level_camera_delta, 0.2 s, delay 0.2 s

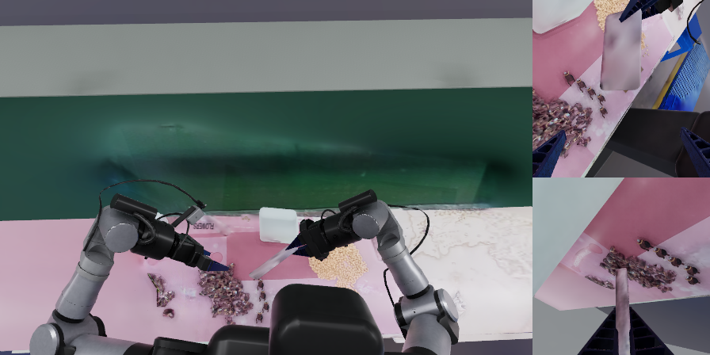R 81 1064 287, -67 74 -5, 51 42 -75, 10. L -123 948 229, 73 68 -5, 56 -64 -52, 103. Camera 1234, 1 89 45, 100 -1 0

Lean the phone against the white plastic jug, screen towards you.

R515539509466528489490 L498500500500500501501
